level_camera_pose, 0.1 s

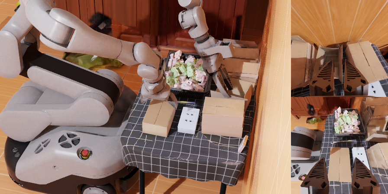R 55 1167 1415, 12 88 46, 97 0 -25, 119. L 328 1152 1481, 46 87 -20, -41 0 -91, 42. Base. Camera 1262, 0 63 78, 100 0 0
R514792604512588546597500475119 L582788620546587480459500409042 B500500500

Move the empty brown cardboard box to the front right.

R514792604512588546597499475120 L583790621546587480459500409044
